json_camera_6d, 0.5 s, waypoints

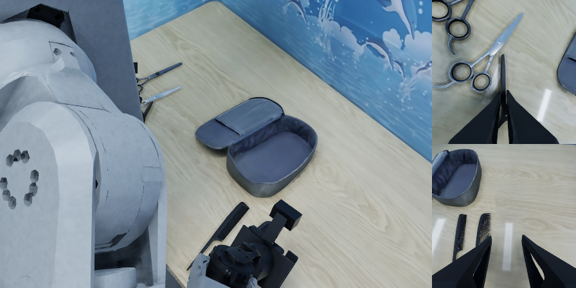R 107 188 945, 46 1 89, 75 54 -39, 49. L -174 -55 1219, 45 29 85, 87 8 -49, 10. Camera 948, 0 -61 -79
{"right": {"position": [0.107, 0.188, 0.945], "rotation": [0.480, -0.844, -0.238, 0.750, 0.536, -0.389], "gripper": 0.049}, "left": {"position": [-0.174, -0.055, 1.219], "rotation": [0.207, -0.953, 0.219, 0.871, 0.078, -0.485], "gripper": 0.010}}

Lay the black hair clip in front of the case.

{"right": {"position": [0.107, 0.188, 0.945], "rotation": [0.480, -0.844, -0.238, 0.750, 0.536, -0.389], "gripper": 0.050}, "left": {"position": [-0.180, -0.083, 1.187], "rotation": [0.211, -0.952, 0.223, 0.867, 0.078, -0.492], "gripper": 0.003}}
